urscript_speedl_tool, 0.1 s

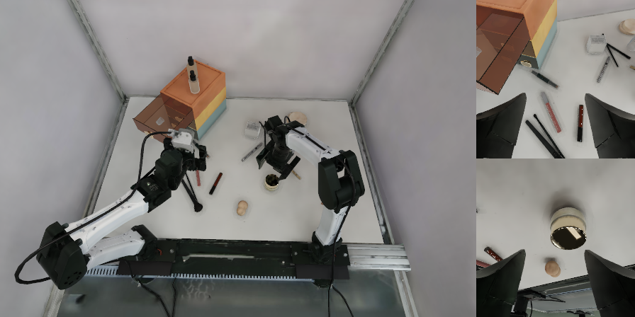R 139 906 487, -2 100 7, 78 6 -62, 83. L -148 773 501, 24 25 94, 97 0 -25, 85. Camera 989, 1 86 52, 100 -1 0

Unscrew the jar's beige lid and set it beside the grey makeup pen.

speedl(in_tool([-0.002, 0.004, 0.004, 0.00, 0.00, 0.00]), a=5) # right
rq_move(8) # right
speedl(in_tool([0.004, -0.002, 0.002, 0.00, 0.00, 0.00]), a=5) # left
rq_move(0) # left
